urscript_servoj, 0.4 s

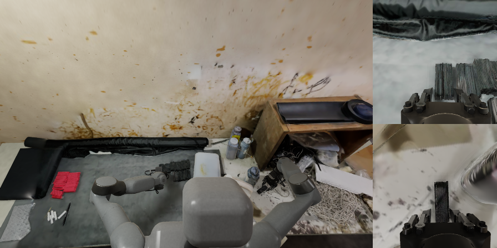R joints 28 34 -117 49 13 42 -42, 446 -558 17, -6 12 -99, 87 49 0, 39. L joints -10 -52 84 -84 -116 -3 -46, 596 199 20, 64 7 -77, 10 -100 -1, 42. Camera -113 36 1359, 67 -2 -75, -3 -100 1
servoj([0.4855, 0.5874, -2.0373, 0.8586, 0.2327, 0.7360, -0.7336]) # right
rq_move(143) # right
servoj([-0.1692, -0.9068, 1.4729, -1.4607, -2.0185, -0.0458, -0.7991]) # left
rq_move(134) # left

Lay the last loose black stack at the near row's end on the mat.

servoj([0.4727, 0.5849, -2.0043, 0.8565, 0.2093, 0.7374, -0.7451]) # right
rq_move(255) # right
servoj([-0.2283, -0.8539, 1.4648, -1.5748, -2.0314, -0.0276, -0.8583]) # left
rq_move(133) # left
